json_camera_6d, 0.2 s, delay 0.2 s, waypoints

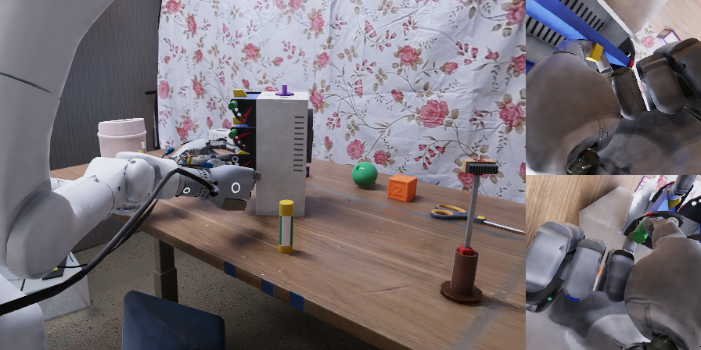R -54 -6 1018, -5 -3 100, -87 -48 -6, 12, tips -53 -158 226, -52 -177 226, -25 -142 131, -7 -151 124, 12 -154 121. L -57 -48 1117, 99 16 -5, 9 -28 96, 8, tips -49 156 222, -50 173 224, -20 145 129, -1 149 124, 18 154 119. Camera 394, 0 -96 -28
{"right": {"position": [-0.054, -0.006, 1.018], "rotation": [-0.482, 0.876, 0.006, -0.875, -0.481, -0.058], "gripper": 0.012, "thumb": [-0.053, -0.158, 0.226], "index": [-0.052, -0.177, 0.226], "middle": [-0.025, -0.142, 0.131], "ring": [-0.007, -0.151, 0.124], "little": [0.012, -0.154, 0.121]}, "left": {"position": [-0.057, -0.048, 1.117], "rotation": [-0.141, 0.946, 0.291, 0.092, -0.280, 0.955], "gripper": 0.008, "thumb": [-0.049, 0.156, 0.222], "index": [-0.050, 0.173, 0.224], "middle": [-0.020, 0.145, 0.129], "ring": [-0.001, 0.149, 0.124], "little": [0.018, 0.154, 0.119]}}

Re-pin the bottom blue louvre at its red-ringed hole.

{"right": {"position": [-0.054, -0.006, 1.020], "rotation": [-0.483, 0.876, 0.005, -0.874, -0.482, -0.055], "gripper": 0.000, "thumb": [-0.053, -0.157, 0.226], "index": [-0.052, -0.177, 0.226], "middle": [-0.025, -0.142, 0.131], "ring": [-0.007, -0.151, 0.124], "little": [0.012, -0.154, 0.121]}, "left": {"position": [-0.057, -0.048, 1.117], "rotation": [-0.142, 0.946, 0.291, 0.093, -0.280, 0.956], "gripper": 0.026, "thumb": [-0.050, 0.155, 0.223], "index": [-0.050, 0.173, 0.224], "middle": [-0.020, 0.145, 0.129], "ring": [-0.001, 0.149, 0.123], "little": [0.018, 0.154, 0.119]}}
